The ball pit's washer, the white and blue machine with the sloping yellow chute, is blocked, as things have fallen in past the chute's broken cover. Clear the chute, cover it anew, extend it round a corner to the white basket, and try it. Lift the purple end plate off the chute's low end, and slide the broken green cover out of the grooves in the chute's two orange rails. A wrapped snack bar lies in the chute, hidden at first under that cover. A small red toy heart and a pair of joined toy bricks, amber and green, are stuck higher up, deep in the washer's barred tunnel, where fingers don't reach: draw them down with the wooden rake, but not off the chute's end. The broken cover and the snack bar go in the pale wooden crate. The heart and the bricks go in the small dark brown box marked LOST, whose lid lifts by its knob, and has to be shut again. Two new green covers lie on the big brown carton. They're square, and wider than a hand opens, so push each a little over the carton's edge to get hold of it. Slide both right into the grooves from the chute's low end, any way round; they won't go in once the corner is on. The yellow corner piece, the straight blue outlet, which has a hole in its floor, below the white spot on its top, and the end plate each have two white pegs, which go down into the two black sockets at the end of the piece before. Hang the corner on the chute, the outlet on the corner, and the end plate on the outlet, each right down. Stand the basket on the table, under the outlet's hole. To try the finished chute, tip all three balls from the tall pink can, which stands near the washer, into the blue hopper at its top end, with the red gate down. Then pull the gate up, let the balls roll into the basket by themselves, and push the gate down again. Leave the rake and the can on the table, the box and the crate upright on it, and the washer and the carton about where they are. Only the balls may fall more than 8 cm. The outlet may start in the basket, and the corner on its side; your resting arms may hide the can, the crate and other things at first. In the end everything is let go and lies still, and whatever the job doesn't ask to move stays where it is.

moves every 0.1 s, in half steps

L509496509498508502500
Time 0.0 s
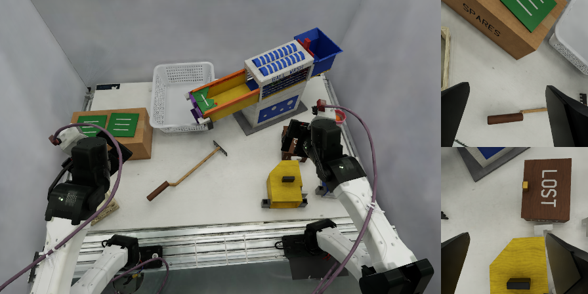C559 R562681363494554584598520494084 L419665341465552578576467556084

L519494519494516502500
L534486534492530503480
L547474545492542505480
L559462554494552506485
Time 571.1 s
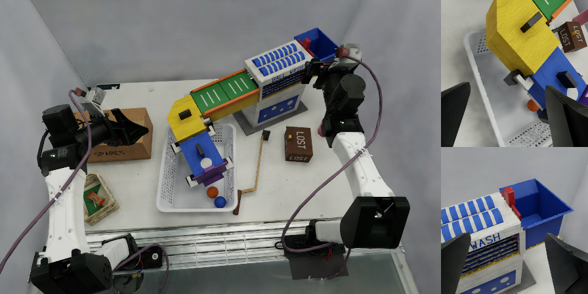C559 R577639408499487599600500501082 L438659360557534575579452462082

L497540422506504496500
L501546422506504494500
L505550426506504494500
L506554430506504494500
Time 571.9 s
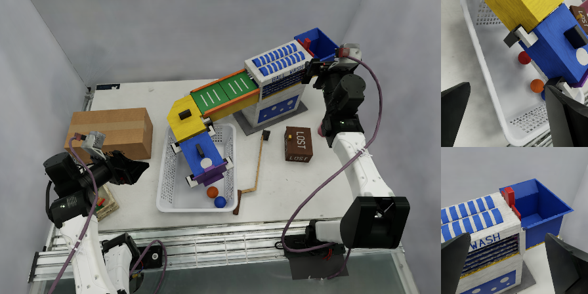C559 R577639408499487599600500501082 L438673340554530579580453463082

L506534474502504494500
L508526476504504494500
L505514482504506496500
L505510488502506494500
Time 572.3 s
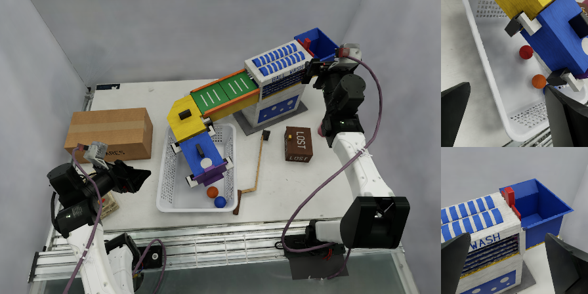C559 R577639408499487599600500501082 L439677337553528580580454463082

L505510490502506494500
L507514488500506494500
L507516488500504494500
L505512488502504496500
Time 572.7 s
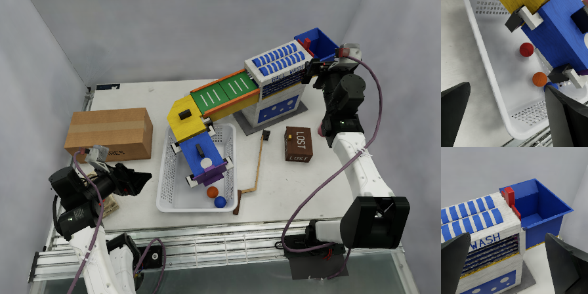C559 R577639408499487599600500501082 L439680335554528580580453463082

L505510490502504494500
L502504494500504494500
L504502496500506494500
L504498498500506494500
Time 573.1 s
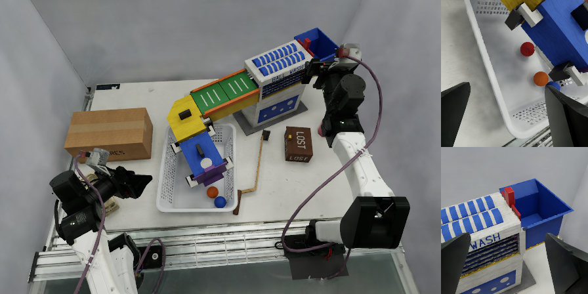C559 R577639408499487599600500501082 L439681334553527580581454462082

L504500498500506494500
L502500498498506494500
L502500498498506494500
L502500500498504494500
L502498500498504494500
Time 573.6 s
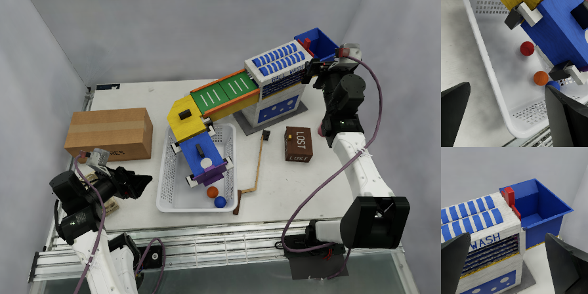C559 R577639408499487599600500501082 L439681334553527580580455462082

L502498500500504494500
L502498500500504494500
L502498500498504494500
L502498500498504494500
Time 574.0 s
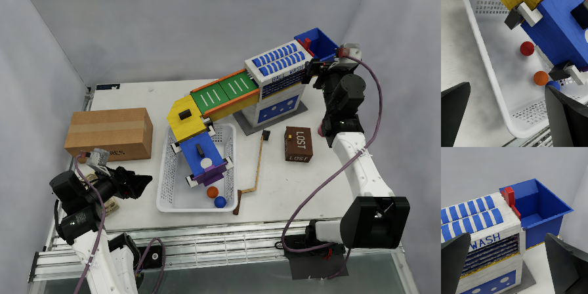C559 R577639408499487599600500501082 L439681334553527580580455462082

L502498500498504494500
L502498500498504494500
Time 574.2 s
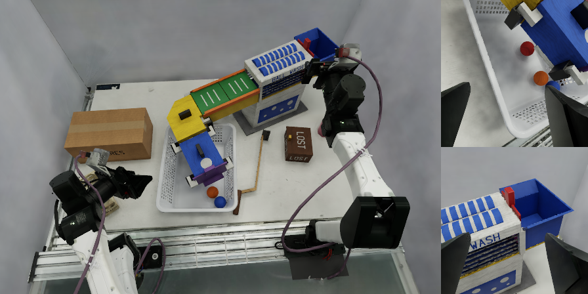C559 R577639408499487599600500501082 L439681334553527580580455462082

done
